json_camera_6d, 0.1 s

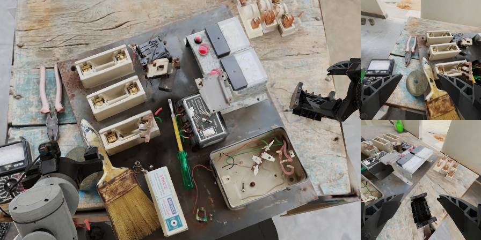R 317 -74 891, -55 -19 81, 58 -79 21, 79. L -232 73 835, -12 -33 94, 97 -25 3, 79. Camera 946, 0 -29 -96
{"right": {"position": [0.317, -0.074, 0.891], "rotation": [-0.597, -0.588, -0.546, 0.583, -0.785, 0.209], "gripper": 0.079}, "left": {"position": [-0.232, 0.073, 0.835], "rotation": [-0.223, -0.910, -0.349, 0.968, -0.250, 0.033], "gripper": 0.079}}

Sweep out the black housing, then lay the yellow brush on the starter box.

{"right": {"position": [0.327, -0.069, 0.896], "rotation": [-0.653, -0.565, -0.504, 0.538, -0.815, 0.216], "gripper": 0.079}, "left": {"position": [-0.220, 0.073, 0.837], "rotation": [-0.270, -0.917, -0.295, 0.955, -0.294, 0.040], "gripper": 0.079}}
